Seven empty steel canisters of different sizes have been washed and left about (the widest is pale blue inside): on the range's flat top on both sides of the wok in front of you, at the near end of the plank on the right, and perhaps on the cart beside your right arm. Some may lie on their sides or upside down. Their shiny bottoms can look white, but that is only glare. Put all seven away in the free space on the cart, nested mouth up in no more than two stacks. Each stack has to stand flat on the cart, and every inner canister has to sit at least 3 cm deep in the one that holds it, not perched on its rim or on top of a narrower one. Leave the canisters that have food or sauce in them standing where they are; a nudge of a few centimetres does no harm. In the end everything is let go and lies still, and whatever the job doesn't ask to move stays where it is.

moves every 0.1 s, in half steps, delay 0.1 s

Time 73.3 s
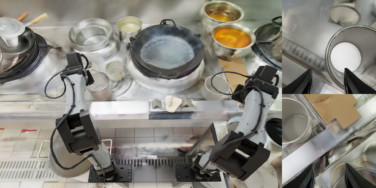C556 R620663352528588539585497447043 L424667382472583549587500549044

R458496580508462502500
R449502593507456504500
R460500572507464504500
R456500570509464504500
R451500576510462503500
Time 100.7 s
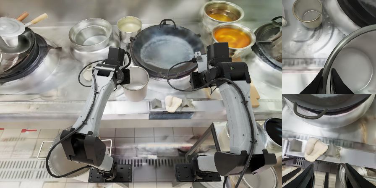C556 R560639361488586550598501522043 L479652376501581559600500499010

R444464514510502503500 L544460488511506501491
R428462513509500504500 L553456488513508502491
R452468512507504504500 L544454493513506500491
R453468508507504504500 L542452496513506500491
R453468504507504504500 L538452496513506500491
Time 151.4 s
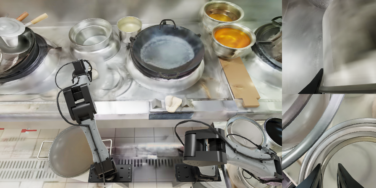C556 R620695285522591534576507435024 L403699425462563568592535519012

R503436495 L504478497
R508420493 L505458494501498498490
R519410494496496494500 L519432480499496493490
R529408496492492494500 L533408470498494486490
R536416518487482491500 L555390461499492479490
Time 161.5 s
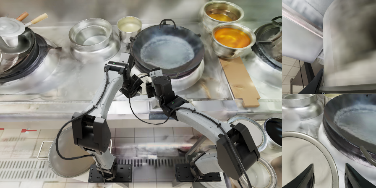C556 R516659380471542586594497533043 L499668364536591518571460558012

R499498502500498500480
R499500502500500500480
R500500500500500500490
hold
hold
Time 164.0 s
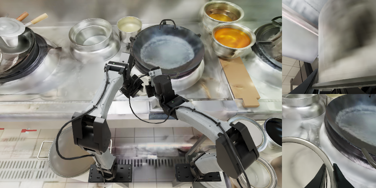C556 R515660380470543585593496535011 L500668365537591519571460557025

R504494500 L487460487
R504494500 L478438482506502501500
R504494500 L470424480510502503500
R503494499 L468430484513502502500
R517498488496504498490 L454432488520504505500
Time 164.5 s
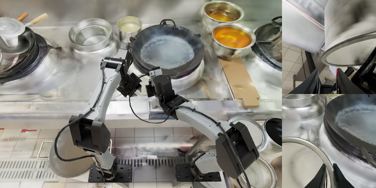C556 R515659380470543585594497534011 L497658360536592518572461557025

R533500479490508497490 L440440486520506510500
R540502473487508498490 L434446485520508514500
R552502472485512499490 L424456491524510519519
R562506466482516500490 L412466492524512523519
R568510463480518499490 L404472490522512527509
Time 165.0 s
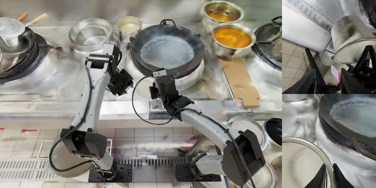C556 R523660374476552582596497529011 L484648357531591526576459551044

R547502477488514501490 L432480493518512522500
R550502476487514500490 L431486495518512522500
R558508469481516497490 L421490492516514526500
R568502463479518496490 L403492489517512529500
R547484479490514502490 L428496488511512523500
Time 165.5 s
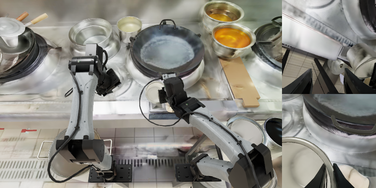C556 R535663366486564576598498520011 L469645357521591536583464543044

R548474479492516503490 L429500485508514524500
R557470475490518502490 L425502485506514528500
R571468466487520500490 L411502482507514530500
R573462465489522499490 L420498480505514530500
R572462467489522499490 L434500480504514527500
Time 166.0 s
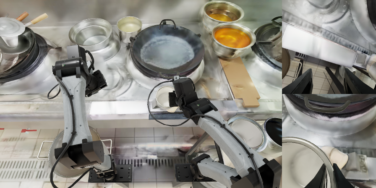C556 R548661357497573569600498507011 L454643355511590541589473536044

R571466466489522499490 L442498482504514524500
R551472479493516501490 L456500485502510519500
R549474478494516499490 L472502488500508513500
R557476471489518499490 L487502491498504508500
R570476463487520498490 L490502493499502506500
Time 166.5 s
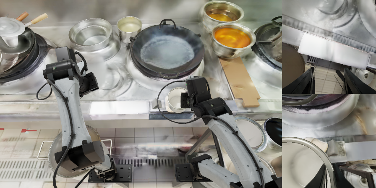C556 R562657349508578562600496493011 L448642354506590542593480530044

R550474476494514499490 L490502493
R547476477494514499490 L490502493
R554480469490514497490 L492502494
R566482462488518496490 L494502495
R547482472492510498490 L497504496
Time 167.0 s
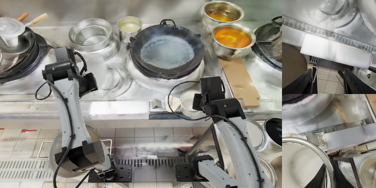C556 R576654342520582554597493475011 L447642353504590543594482529044

R547482474492510498490 L499506497
R554486469491512500490 L501506498
R564486461489516499490 L501506498
R543488472492508498490
R542488474494508499490
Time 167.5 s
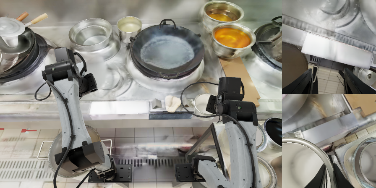C556 R589651334529583547591491459011 L447642353504591542594482529044

R551492470491512500490
R563492460490516502490
R563492460492516503490
R562496462494516504490
R555498465493514505490
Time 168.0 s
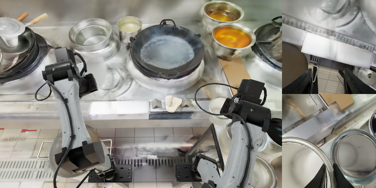C556 R603650325538584538581490442011 L447643353504591542594482530044

R556504468496516507490
R559506467497518510490
R555508471499514511490
R557512475501516512490
R559514476504518513490
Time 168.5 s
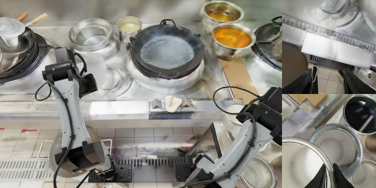C556 R616651314543586528566492425011 L447643353504591542594482530044

R552514481505514512490
R544516484507512513490
R537516489507510513490
R531520491506508514490
R527520496506506514490
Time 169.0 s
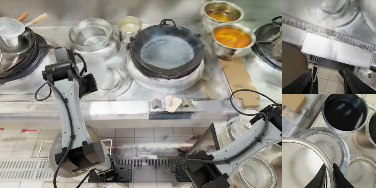C556 R626654307543587523552497415011 L447643353504591542594482530044

R518514500505502512490
R514514503506500510490
R514512503506500510490
R514514503506500510490
R513516502505500512490
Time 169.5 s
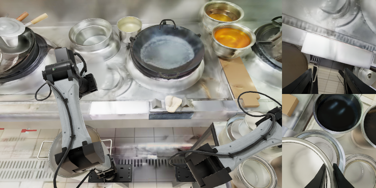C556 R630655305542588522547500412011 L447643353504591542594482530044

R512516504506502510490
R512516504506502510490
R508516506506500510490
R503516508505498512490
R502514510504496511490
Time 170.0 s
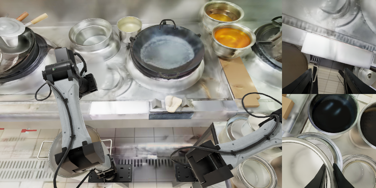C556 R632656303543588522543501410011 L447643353504591542594482530044

R499514511504496511490
R499512511504496509490
R499510511504496509490
R498508508504496506490
R497504505502496505490
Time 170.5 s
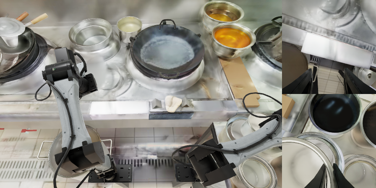C556 R632658304539589523544504410011 L447643353504591542594482530044

hold
hold
R502496501
R503494499
R503496499
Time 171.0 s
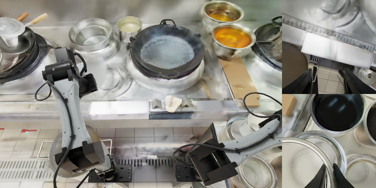C556 R632658305538589525545506411011 L447643353504591542594482530044

hold
hold
hold
R500508500
R502516501
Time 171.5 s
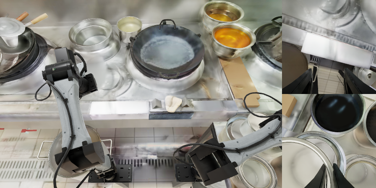C556 R632658305538589525545505411011 L447643353504591542594482530044

R502530501501502498490
R500544500
R490558497
R488558496
R490556497497502501490
R489556499495502502490
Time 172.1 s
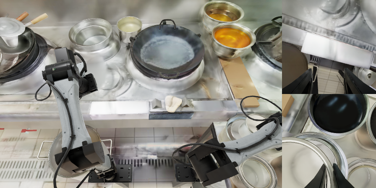C556 R633665305539588525545505411010 L447643353504591542594482530044

R489558499492502503490
R491558500488502501490
R491558500487502500490
R490558497484504501490
R491560496484506501490
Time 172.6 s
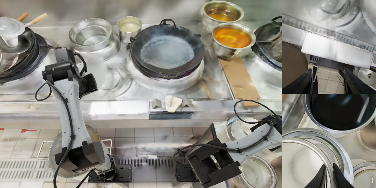C556 R633674307539589521547500412010 L447643353504591542594482530044

R491560496483506503490
R492550494487508503490
R493548492487508503490
R495544493488508501490
R492546494487506503490
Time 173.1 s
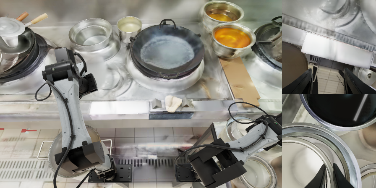C556 R633680307540590517547495412010 L447643353504591542594482530044

R490544493487506503490
R493542492489506504490
R493540492490506502490
R492540494490506502490
R491538496490504502490
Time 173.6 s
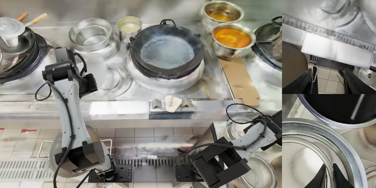C556 R633684307539591512547492412010 L447643353504591542594482530044

R491532496493504501490
R494526495495504502490
R493522496495504502490
R491520496495504502490
R493520496496504500490
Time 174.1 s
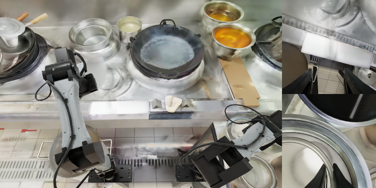C556 R633686307539591511547490412010 L447643353504591542594482530044

R493518496497504501490
R494516495
R496510496
R497506496
hold
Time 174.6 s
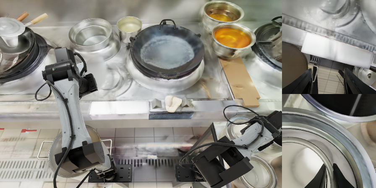C556 R632688307539592509545490411010 L447643353504591542594482530044

hold
hold
R497498501498500499514
R496496504498500499507
R496496504
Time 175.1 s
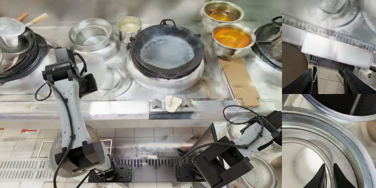C556 R632688308539591509545489412020 L447643353504591542594482530044

R497496501
R496482503
R495468502
R496444504
R502422510
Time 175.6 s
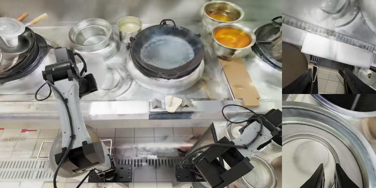C556 R630686308537593508545489412017 L447643353504591542594482530044

R501408512
R501404512
R498400508503502495540
R496398504502502496540
R490406502502502496540
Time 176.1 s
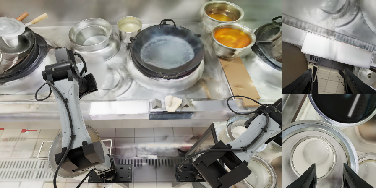C556 R628667309538592508545489411056 L447643353504591542594482530044

R488414501501500498523
R487434500500500500512
R489446499
R494470499
R498484499
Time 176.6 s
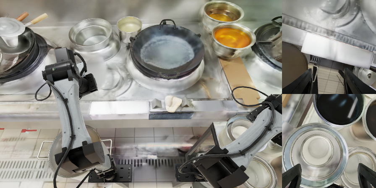C556 R625654309539591509545490411079 L447643353504591542594482530044

R498494499
R498494499
R500494500
R500494500
R502494501
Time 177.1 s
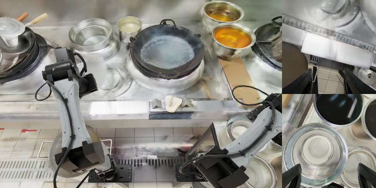C556 R625654309539592509545490411079 L447643353504591542594482530044

R500496500
hold
hold
hold
hold
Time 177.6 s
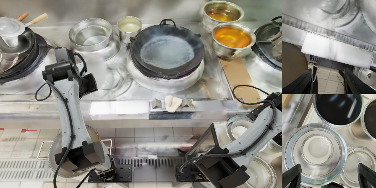C556 R625653309539592509545489411079 L447643353504591542594482530044

hold
hold
hold
hold
hold
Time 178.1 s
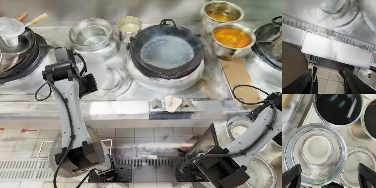C556 R625653309539592509545489411079 L447643353504591542594482530044

hold
hold
hold
hold
hold
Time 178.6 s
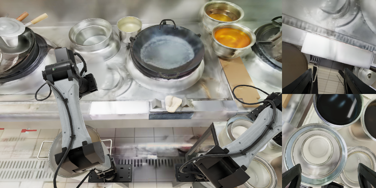C556 R625653309539592509545489411079 L447643353504591542594482530044

done
